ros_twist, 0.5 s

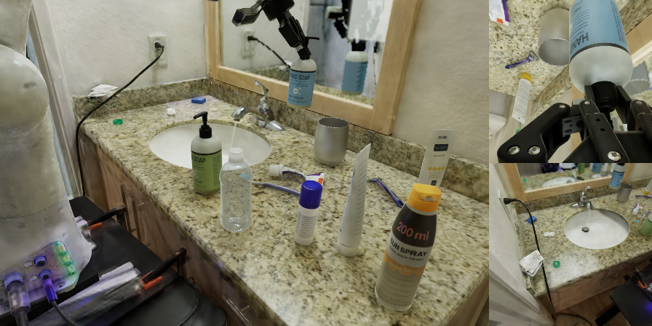R 666 -84 266, 23 -52 -82, 91 41 0, 27. Camera -100 -578 400, 66 60 -45, 68 -73 1

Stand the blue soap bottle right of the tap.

twist: {linear: {x: 0.052, y: 0.080, z: -0.101}, angular: {x: 0.01, y: 0.00, z: 0.25}}
gripper: {position: 0.000}
